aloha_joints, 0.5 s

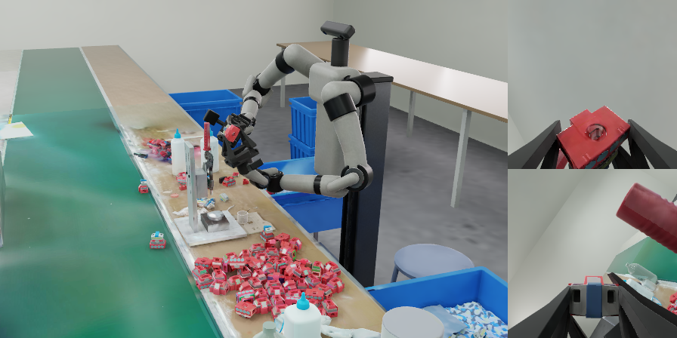R joints -31 55 -65 -128 104 -15 -25, 407 57 359, 48 83 29, 54 -2 -84, 37. L joints 5 31 -44 -115 103 -54 -75, 404 92 356, 35 -1 93, -93 -12 35, 54. Camera 940 1687 853, -33 -88 -34, -93 36 0
[0.094, 0.549, -0.770, -1.998, 1.799, -0.941, -1.315, 0.61, -0.549, 0.952, -1.127, -2.226, 1.809, -0.255, -0.435, 0.41]

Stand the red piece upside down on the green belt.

[0.095, 0.549, -0.770, -1.998, 1.799, -0.941, -1.318, 0.21, -0.545, 0.952, -1.128, -2.228, 1.805, -0.260, -0.435, 0.00]
